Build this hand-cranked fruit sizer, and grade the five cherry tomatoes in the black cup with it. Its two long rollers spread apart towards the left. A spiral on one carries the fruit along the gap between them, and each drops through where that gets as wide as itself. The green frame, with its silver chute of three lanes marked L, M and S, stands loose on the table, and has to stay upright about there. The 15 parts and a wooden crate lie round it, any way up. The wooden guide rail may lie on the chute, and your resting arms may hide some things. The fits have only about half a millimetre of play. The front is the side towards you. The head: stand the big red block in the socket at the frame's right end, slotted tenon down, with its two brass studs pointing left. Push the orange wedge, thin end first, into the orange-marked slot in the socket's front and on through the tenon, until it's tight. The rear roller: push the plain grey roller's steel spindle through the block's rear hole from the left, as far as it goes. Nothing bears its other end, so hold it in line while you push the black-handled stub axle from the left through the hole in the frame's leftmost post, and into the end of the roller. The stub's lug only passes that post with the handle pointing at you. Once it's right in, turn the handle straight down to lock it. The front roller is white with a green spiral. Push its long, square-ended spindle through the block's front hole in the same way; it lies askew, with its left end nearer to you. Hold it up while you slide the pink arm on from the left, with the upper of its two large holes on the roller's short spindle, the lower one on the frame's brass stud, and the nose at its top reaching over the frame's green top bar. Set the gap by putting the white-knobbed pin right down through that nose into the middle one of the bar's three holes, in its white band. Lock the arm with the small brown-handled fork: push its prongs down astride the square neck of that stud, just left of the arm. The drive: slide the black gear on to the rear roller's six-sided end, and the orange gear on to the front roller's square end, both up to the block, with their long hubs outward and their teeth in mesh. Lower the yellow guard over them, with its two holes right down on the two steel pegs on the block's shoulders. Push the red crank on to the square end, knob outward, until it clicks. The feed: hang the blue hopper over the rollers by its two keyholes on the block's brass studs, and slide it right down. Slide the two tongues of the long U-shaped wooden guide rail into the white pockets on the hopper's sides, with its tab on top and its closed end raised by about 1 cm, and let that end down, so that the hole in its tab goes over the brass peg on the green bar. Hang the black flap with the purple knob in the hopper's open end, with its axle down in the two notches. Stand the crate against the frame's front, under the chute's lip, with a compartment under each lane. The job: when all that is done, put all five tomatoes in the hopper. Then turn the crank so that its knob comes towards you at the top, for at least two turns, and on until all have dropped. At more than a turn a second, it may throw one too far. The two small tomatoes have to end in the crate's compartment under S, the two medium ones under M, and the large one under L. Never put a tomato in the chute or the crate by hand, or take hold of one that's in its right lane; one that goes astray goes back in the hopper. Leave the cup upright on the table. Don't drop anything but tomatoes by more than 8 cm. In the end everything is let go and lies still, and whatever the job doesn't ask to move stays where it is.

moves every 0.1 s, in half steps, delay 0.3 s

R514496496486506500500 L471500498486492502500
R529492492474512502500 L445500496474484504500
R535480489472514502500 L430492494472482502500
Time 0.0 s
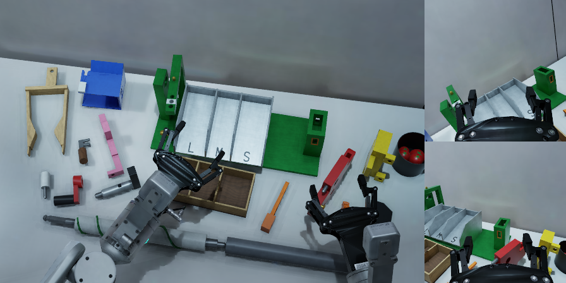C560 R547726357480498598598493520072e572730214 L494718373558491581580524445071e411730252

R535482489470514500500 L430494494472482502500
R535478489472514500500 L428494494470482502500
R535474491472514502500 L430492494470482502500
R533476491472512502500 L430490494472482504500
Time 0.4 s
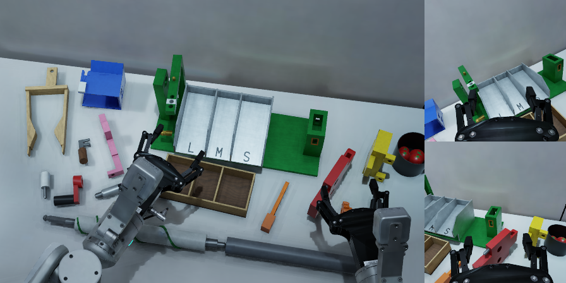C560 R553726356488517598599497513072e572730214 L483719373549508587585516450071e409730249

R533474493474514502500 L431490496472482504500
R535476493472514502500 L433486496472480502500
R531474493472514502500 L433484498472480502500
R534472495474514502500 L433486498474482502500
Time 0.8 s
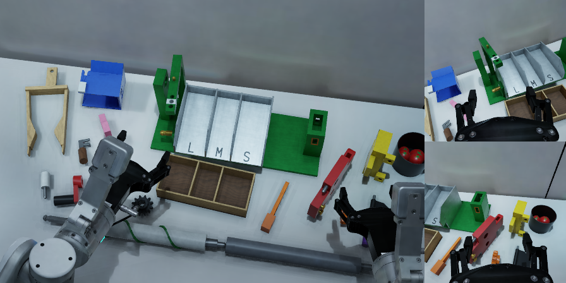C560 R561723353498542591600500502072e572730223 L467720371536533587591508460071e409730250

R534474495472514500500 L431486498474482502500
R533490493477510497500e593444539 L460488500486488500500
R535488491475510496500e579442545 L454492501485488506500e429452539
R537486492475510496500e555450546 L455498497479488505500e423444542
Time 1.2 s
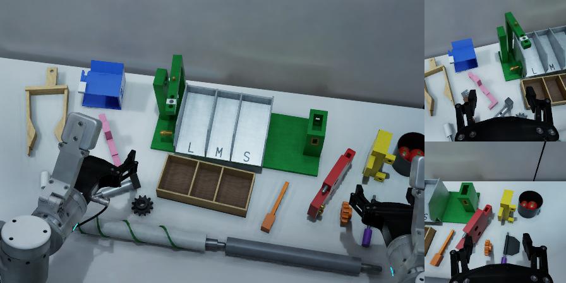C560 R565720351503556583600503495072e573728233 L456719370525549583595502470071e411729254

R532484495481510497500 L447496500481488507500e435444540
R518488501491506497500 L464494503488492504500
R504494501e535472503 L474494504492494503500
Re546466495 L480498499490494501500e482480515
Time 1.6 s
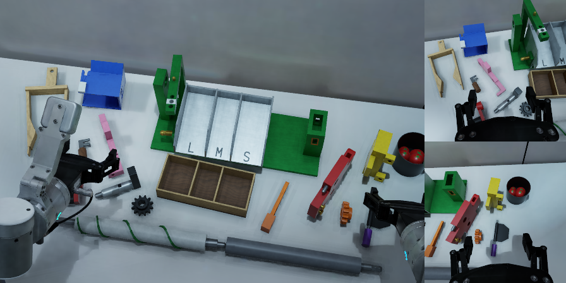C560 R570719349508569572599501488072e586718240 L448719369519560578597500477071e401722261

R508498499 L476496502492494501500e474474514
L478498503494494503500
Re530474496 L482498501494496503500
Re542462494 L486498500494496501500e467466511
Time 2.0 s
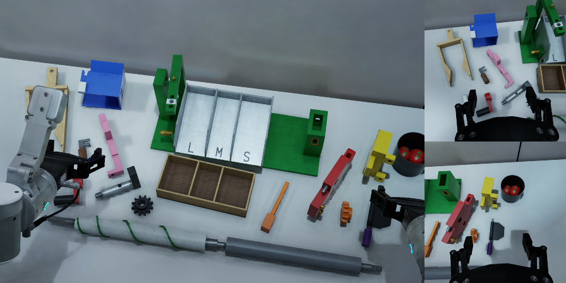C560 R572718349510571570599500486072e592713242 L443718368514566574598500481071e396717265

R506498499 L484498500494496501500e457454510
L480498501494496503500
Re528472496 L490498501
Re528472496 L496498503e490488503
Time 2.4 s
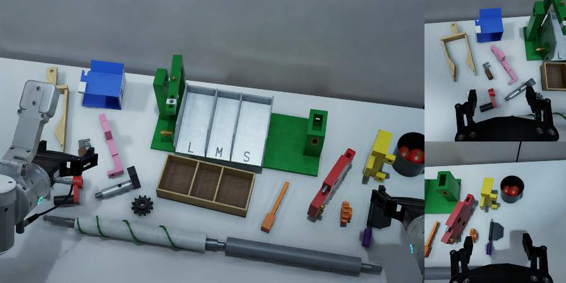C560 R572718349510571570599500486072e596710242 L440718368512569571599499484071e392713267

R504498501 Le490490501
hold
hold
hold
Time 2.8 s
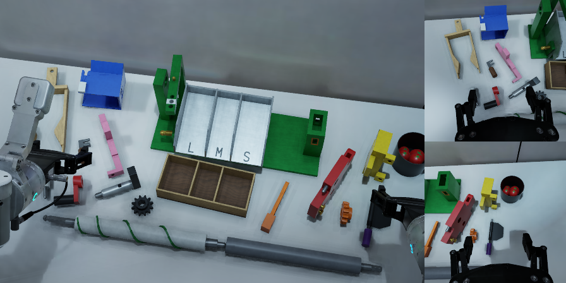C560 R572718349510571570599499486072e598707241 L438718368510571570599500486071e388708267

hold
hold
hold
hold
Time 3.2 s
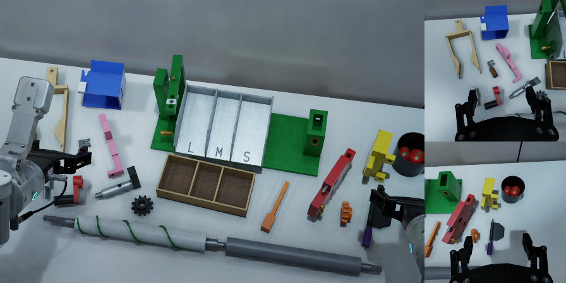C560 R572718349510571570599500486072e599707241 L438718368510571570599500486071e388708267

R496504503497488492460
R491508505493476483460
R491506507491472477468e528454512
R489506508491470477487e533446515
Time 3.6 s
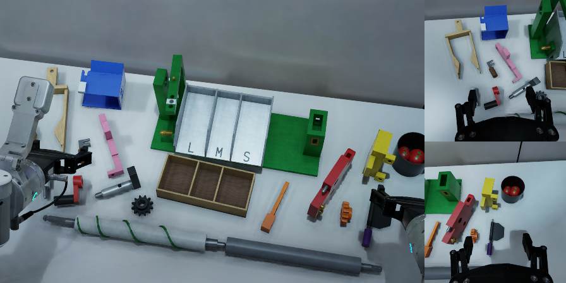C560 R571718349509571570599498490061e600705242 L438718368510571570599500486071e388708267

R497502509492470475500
R493506509493472477500
R489506510493472479500e531428518
R493504509493470477500e531414518
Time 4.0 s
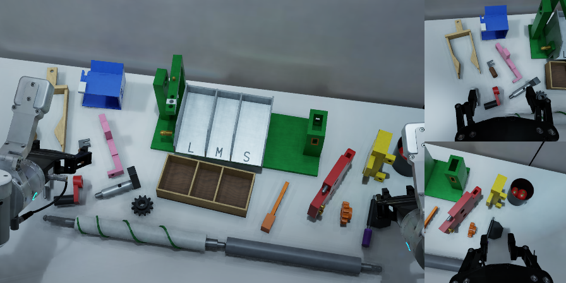C560 R569720351506574567598484509029e604698244 L438718368510571570599500486071e388708267

R499500510492472475500
R495502509492472475500
R493502509493472477500
R493502509493472477500
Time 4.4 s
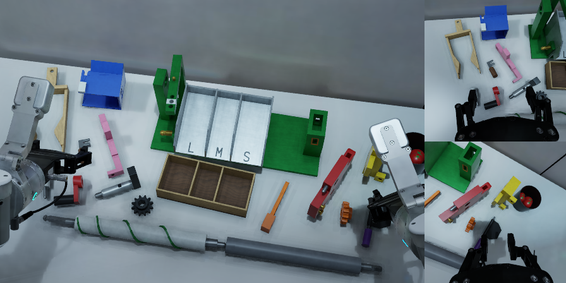C560 R566722352503577564591471531029e608686247 L438718368510571570599500486071e388708267

R493502509493470477500e500430524
R489502510493470477500e496426527
R494498513492472475500
R490500512493472477500
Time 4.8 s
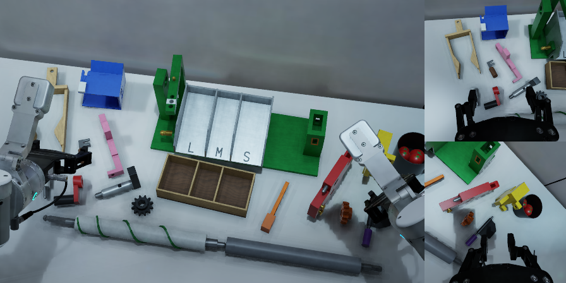C560 R564723354502581559576460551029e609674252 L438718368510571570599500486071e388708267

R490502512493470477500
R490504512493470477500
R490502512493470477500
R489504510493470477500e474444526
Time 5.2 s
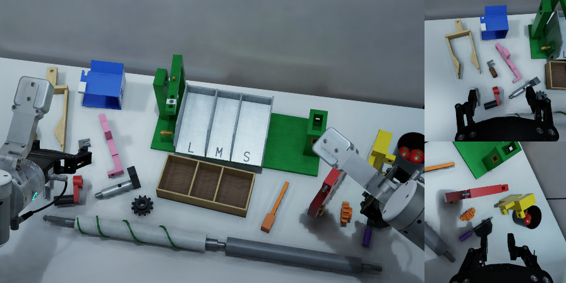C560 R562725355503584555556453568029e607662257 L438718368510571570599500486071e388708267

R489504510493472477500e471448524
R492502511494472477500
R490504512493470477500
R489506510493470477500
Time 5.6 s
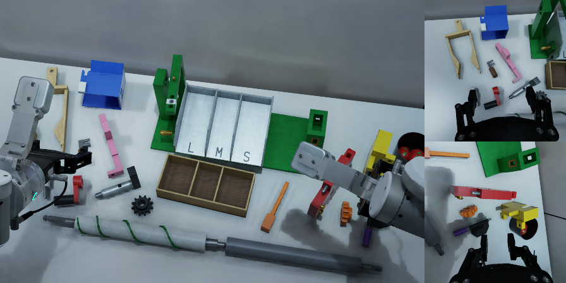C560 R560726357505586550532451581029e603652262 L438718368510571570599500486071e388708267

R489504510493470477500
R489506510491470477500
R490504512493470477500
R489504510493470477500
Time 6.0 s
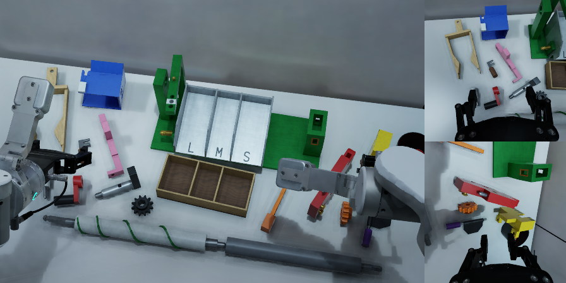C560 R557728359509588546503453588029e596645267 L438718368510571570599500486071e388708267

R489506508493472479500
R487506510493472479500
R487506510493470477500
R487506510493470477500
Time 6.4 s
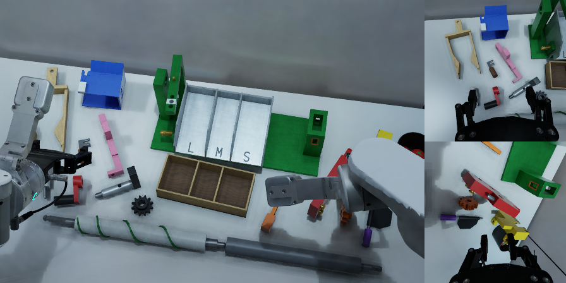C560 R555729361513589544477460589029e589641272 L438718368510571570599500486071e388708267

R489506510491470477500
R489506510491470477500e476508518
R487506510493470477500e480512517
R483514507491472481500
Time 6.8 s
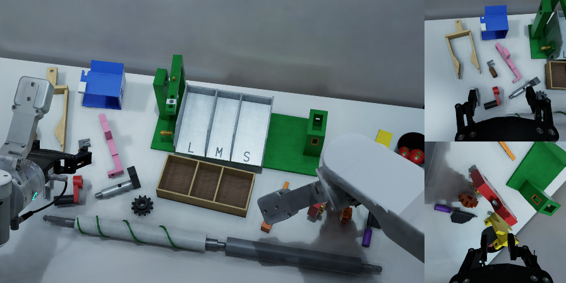C560 R553730362518589542455469584029e583639275 L438718368510571570599500486071e388708267

R483512507491470479500
R487510508491470477500
R489512510493472479500
R492516511493474481500e484520515
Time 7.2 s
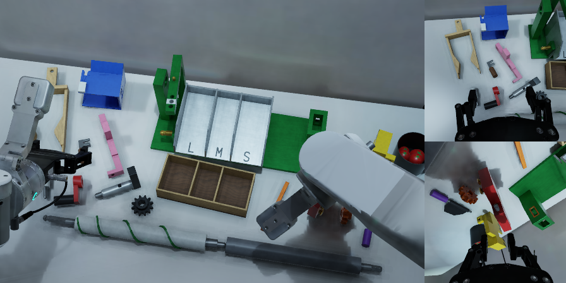C560 R551731364523588541435483574029e578639278 L438718368510571570599500486071e388708267

R495520509494484489500e496530511
R495524505497494496500
R499520506
R499518506498496498500
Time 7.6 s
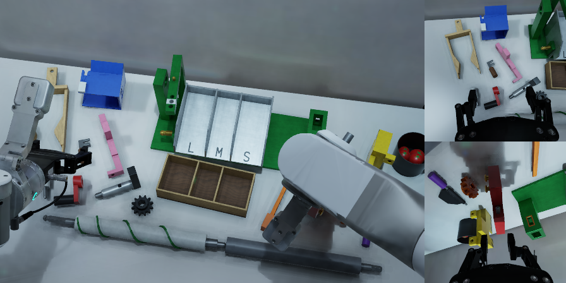C560 R550734367528587541420498560029e573641281 L438718368510571570599500486071e388708267

R501516506
R501516506500496498500
R501516504e505520503
R498510500e505518503
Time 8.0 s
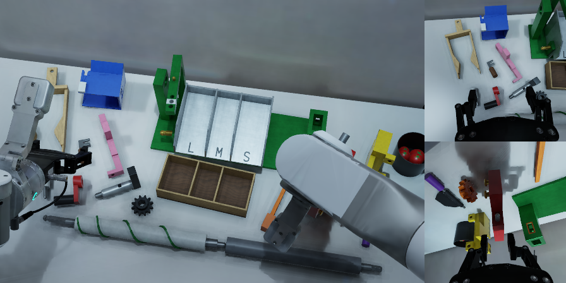C560 R550736368529587541419499559029e573644282 L438718368510571570599500486071e388708267

R498508498
hold
hold
hold
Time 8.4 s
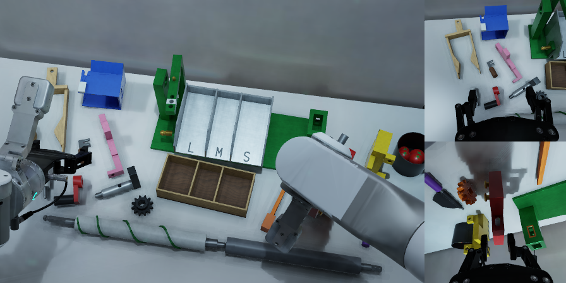C560 R550738369529586541418500558029e573646283 L438718368510571570599500486071e388708267

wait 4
R501510506
R504518512500498500500
R506522511
R505518509
R505514505
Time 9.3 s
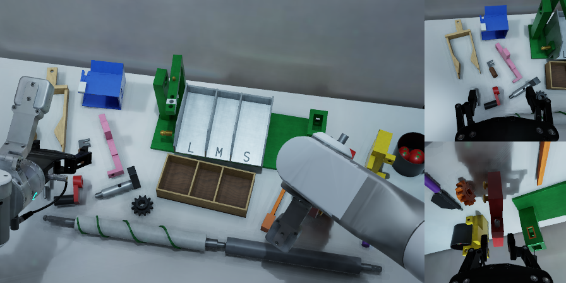C560 R550739369528587541418499557029e573647283 L438718368510571570599500486071e388708267

R503514506
R505514505e502520502
R503514506e502522502
R502512502
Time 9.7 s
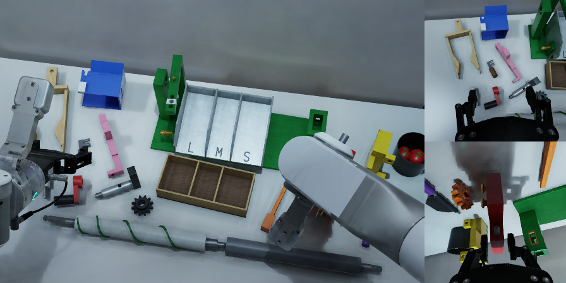C560 R552743371528587541418500557029e572650284 L438718368510571570599500486071e388708267

R502506500498500500472
R502502500500500500472
R500500500500500500483
R500500500500500500485
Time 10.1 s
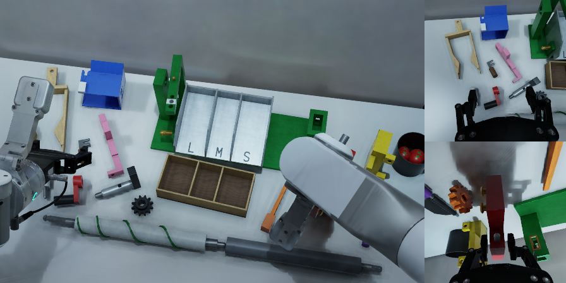C560 R552745372528587541418500557023e572653284 L438718368510571570599500486071e388708267

R500500500500500500485
R500500500500500500485
R500478500500502502490
R500454500503504504490
R501446504506512511490
R499454506509520517490
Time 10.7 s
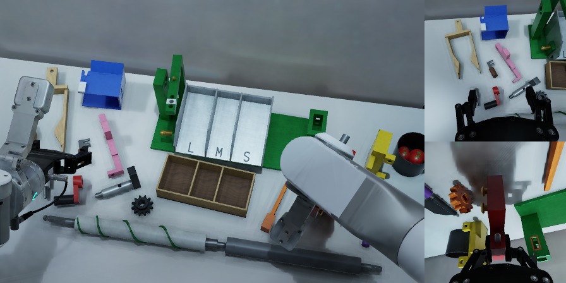C560 R552745372528587541418500557016e573653284 L438718368510571570599500486071e388708267

R501466504511524523490
R499472504512526525490
R501476504512526525490
R497476505512526527490
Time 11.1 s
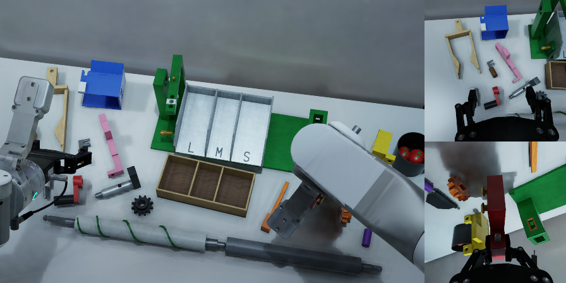C560 R552736372523588542426488566016e577650282 L438718368510571570599500486071e388708267

R498478502512528527490
R498480502512528527490
R498482500512526527490
R498480502512526525490
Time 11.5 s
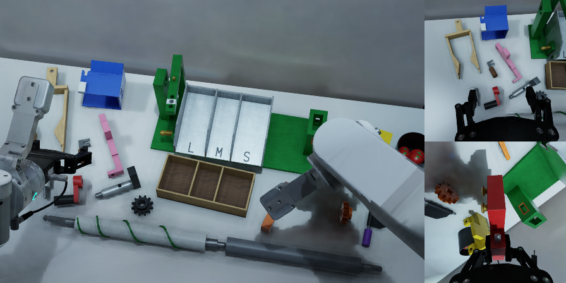C560 R552732373516588546445470577016e583650279 L438718368510571570599500486071e388708267

R498480502512528525490
R496480503512528527490
R498482500512526527490
R498482500512526527490
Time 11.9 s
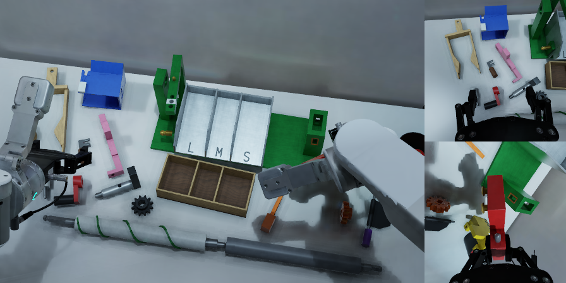C560 R552728373509586551468454583016e588652275 L438718368510571570599500486071e388708267

R498482500510526527490
R498480502510526527490
R498480502512528525490
R498480500512528525490
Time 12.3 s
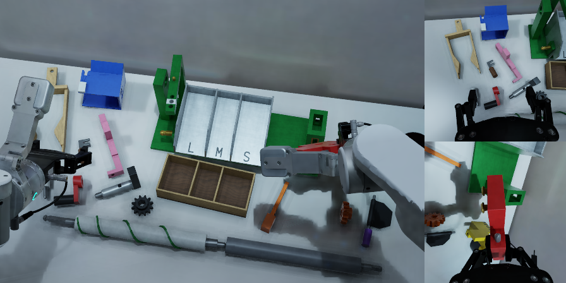C560 R551725374504583556494444583016e593655272 L438718368510571570599500486071e388708267

R496482501510526527490
R498482502512526527490
R497486505512526527490
R493492505510526527490
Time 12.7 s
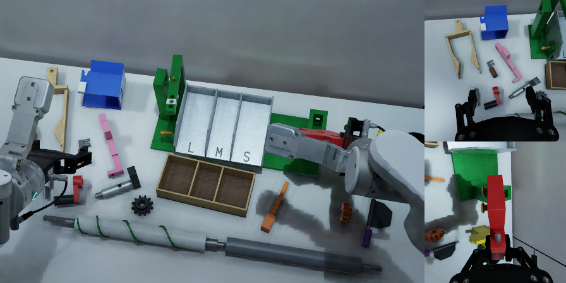C560 R551721374501579562517439577016e596660270 L438718368510571570599500486071e388708267

R491496509510526527490
R488500512512526527490
R486502514510526527490
R484504513510526527490
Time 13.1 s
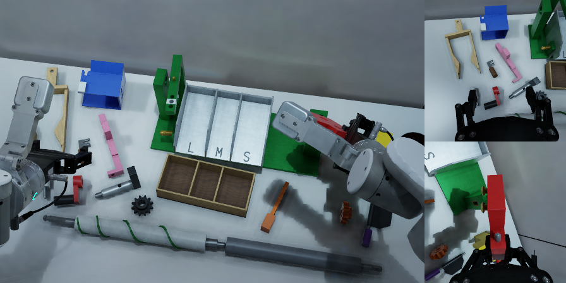C560 R551718376500573568543438566016e598669268 L438718368510571570599500486071e388708267

R486502514510526527490
R486504512510526527490
R486502514510526527490
R486504514510526527490
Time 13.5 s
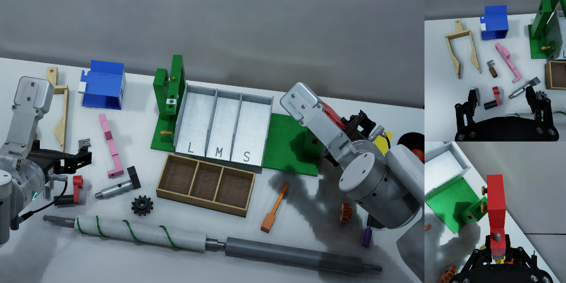C560 R549718379501566575568445548016e594683267 L438718368510571570599500486071e388708267

R486504514510526529490e464550499
R486504514510526529490e464544499
R490500516512528527490
R484502515512526527490
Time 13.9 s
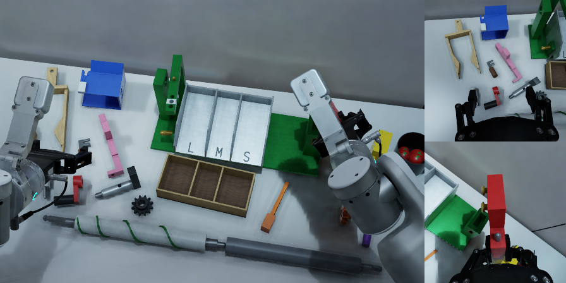C560 R547718382504561579583454531016e588695267 L438718368510571570599500486071e388708267

R484504515510526529490
R486502514510526529490e458526504
R486500514510526527490e462520506
R490498516512526525490
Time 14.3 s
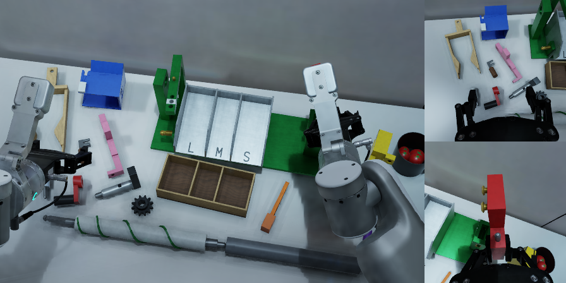C560 R546718385510555583594469510016e579704267 L438718368510571570599500486071e388708267

R486506514509522523490
R489516510507518519490
R493518507504510512490
R496516503503504506490
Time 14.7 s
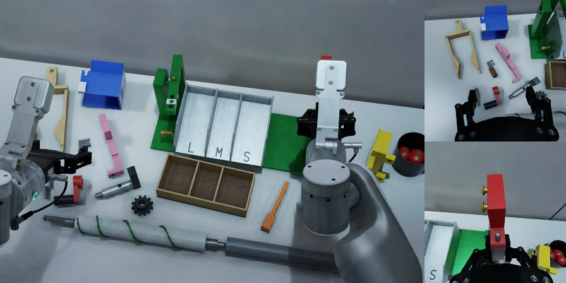C560 R544718388516551585599487490016e571709267 L438718368510571570599500486071e388708267

R500512500
R498514500
R500514500
R500512500
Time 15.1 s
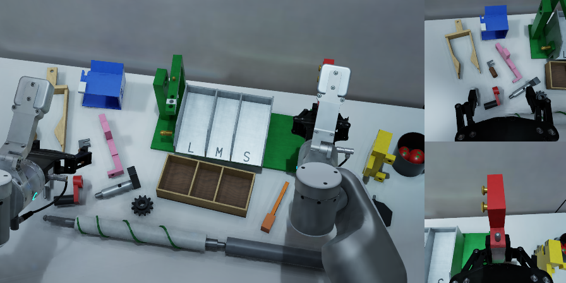C560 R543722389518550585598494483016e567711266 L438718368510571570599500486071e388708267

R500504502
hold
R500496502
R498494502
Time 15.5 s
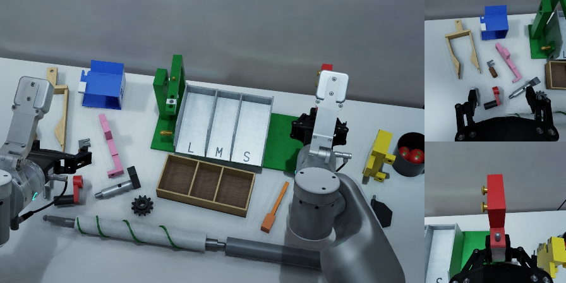C560 R543724389518550585598495483016e567712266 L438718368510571570599500486071e388708267

R498494502
R498496502
R500496500
hold
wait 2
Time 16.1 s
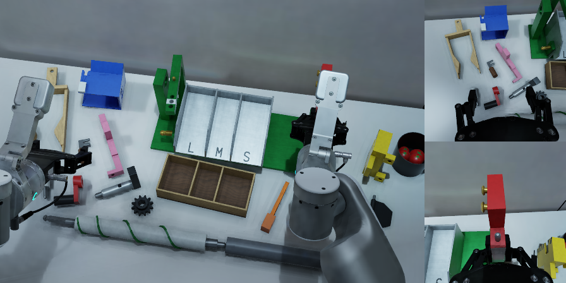C560 R543724389518550585598495483016e567712266 L438718368510571570599500486071e388708267

hold
R500504500500502500490
R500508498
R498514498
R498518498
R498514498
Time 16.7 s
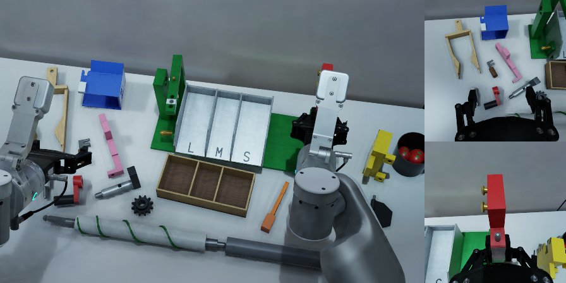C560 R543724389518549585598495482016e567712266 L438718368510571570599500486071e388708267

R500514498
R500516500
R502516498
R502514498
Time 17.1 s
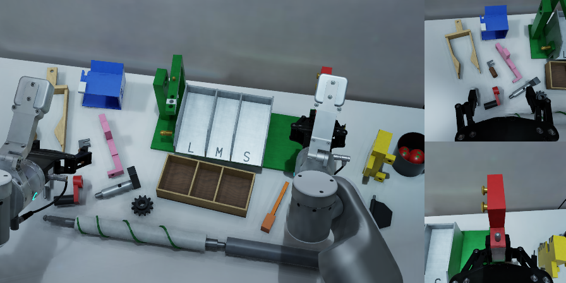C560 R543726389518549585598495482016e567713265 L438718368510571570599500486071e388708267

R502512498
R502512498
R502512498
R502512498
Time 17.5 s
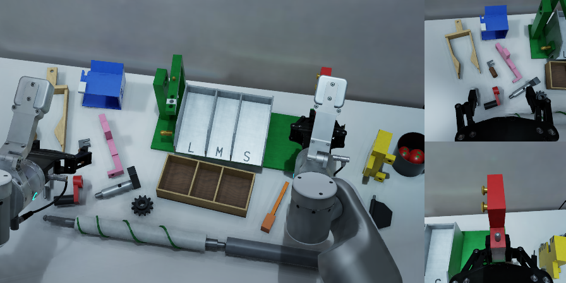C560 R543727389518549586598495482016e567713265 L438718368510571570599500486071e388708267

R502512498
R502512498
R502512498
R502512498
R502512498
R502512498
R502512498
R502512498
R502510498496500501490
R503506495494500501490
R501504496
R498498498
R500498498
R500498498
R500496498
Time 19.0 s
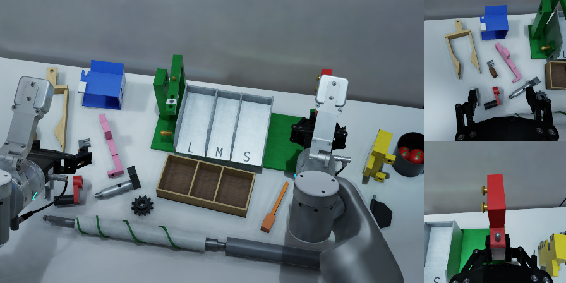C560 R543727389518551584598495482016e567713265 L438718368510571570599500486071e388708267

R502496500502500500490
R502498502
R503500504
R501502504
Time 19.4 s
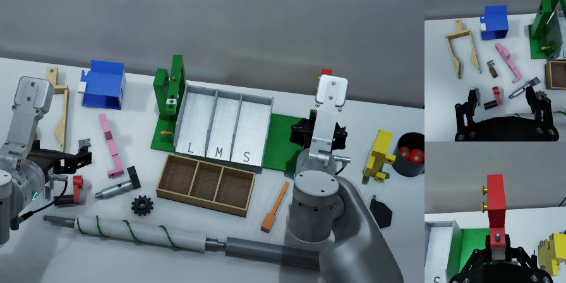C560 R543727389518551584598495482016e567713265 L438718368510571570599500486071e388708267

R499502504
hold
R496498503
R498498500
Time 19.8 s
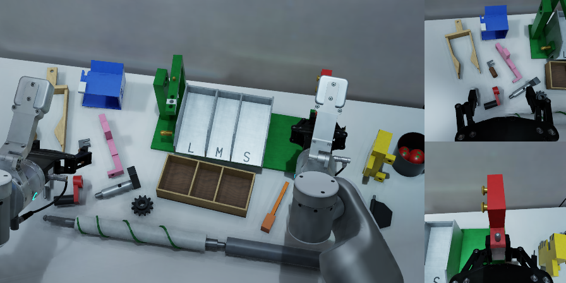C560 R543728389518551584598495482016e567713265 L438718368510571570599500486071e388708267

R498500498
R500500498
R502500498
R502500500
R502500502
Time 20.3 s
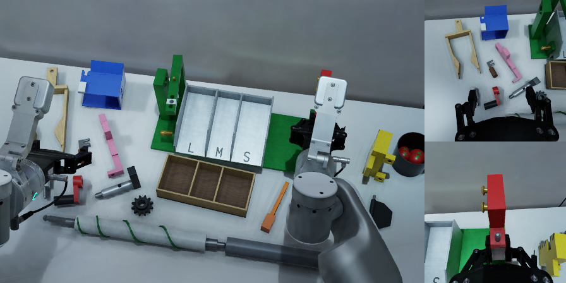C560 R543728389518550585598495482016e567713265 L438718368510571570599500486071e388708267

hold
R501500504
R500500502
hold
hold
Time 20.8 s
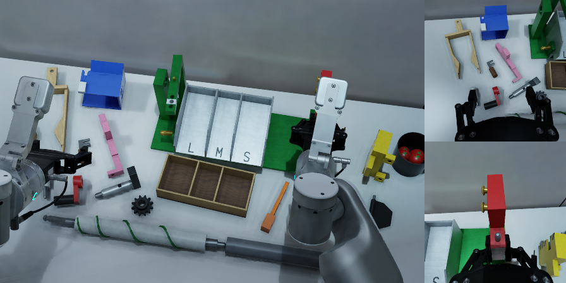C560 R543728389518550585598495482016e567713265 L438718368510571570599500486071e388708267

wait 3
R500506500
R500516500
R500516500
R500518498
R500518498
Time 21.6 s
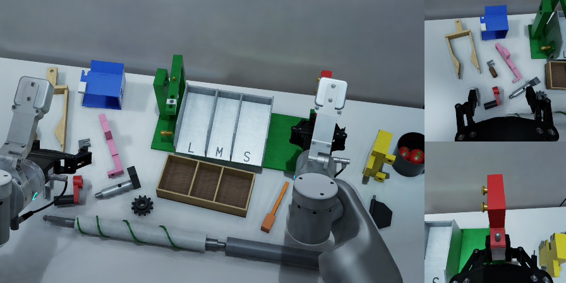C560 R543729389518550585598495482016e567713264 L438718368510571570599500486071e388708267

R500520498
R500522498
R500522498
R500522498
